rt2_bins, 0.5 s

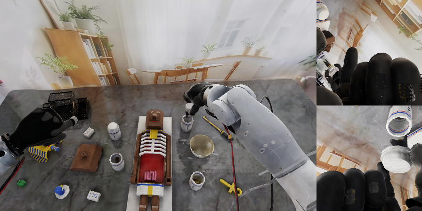R 577 -153 151, 0 29 -96, -100 0 0, 42, tips -23 -122 219, -8 -170 204, -6 -114 116, 1 -118 100, 4 -112 83. L 434 271 231, 43 -24 -87, 71 -51 49, 38, tips -21 144 197, -11 184 190, -14 134 98, -5 130 90, 3 129 80. Camera 98 -12 714, 66 -1 -75, -1 -100 0

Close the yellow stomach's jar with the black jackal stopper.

0 113 134 141 192 143 115 200 128 128 128 128 128 128 128 128 128 128 128 128 128 128 128 128 128 128 128 128 128 146 128 128 128 128 128 128 128 128 128 128 128 128 128 128 128
